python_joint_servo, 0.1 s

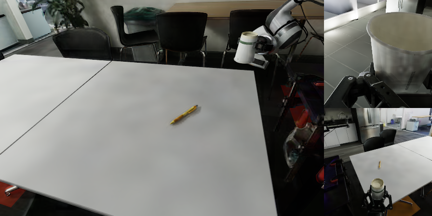R joints -96 85 29 -75 37 71 -146, 342 -344 142, 54 79 30, -83 56 -1, 67. Camera 460 494 427, 25 -75 -61, -96 -26 -7
arm.servo_j([-1.684, 1.479, 0.500, -1.318, 0.644, 1.241, -2.546])
arm.gripper.move(0.067)

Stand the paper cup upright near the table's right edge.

arm.servo_j([-1.705, 1.422, 0.496, -1.398, 0.663, 1.255, -2.542])
